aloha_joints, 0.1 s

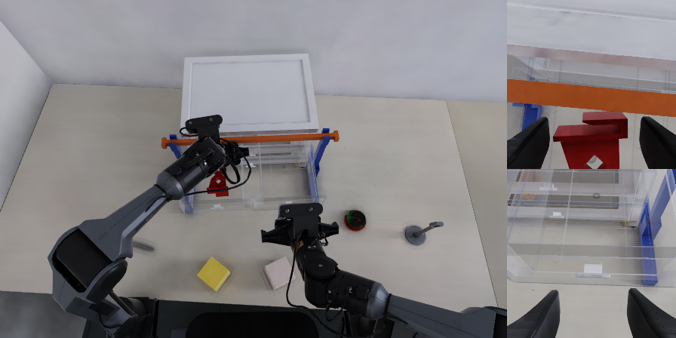R joints 62 73 -44 -54 50 91, 228 -86 205, 71 14 -69, 16 -99 -3, 48. L joints -40 102 -83 21 58 -56, 376 106 199, 45 6 -89, 19 -98 3, 64. Camera 10 -6 937, 41 2 -91, 5 -100 0
[-0.695, 1.772, -1.442, 0.374, 1.010, -0.971, 0.65, 1.081, 1.266, -0.764, -0.942, 0.868, 1.592, 0.49]

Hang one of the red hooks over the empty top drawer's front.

[-0.691, 1.801, -1.434, 0.395, 1.001, -1.007, 0.67, 1.084, 1.276, -0.763, -0.955, 0.872, 1.588, 0.49]
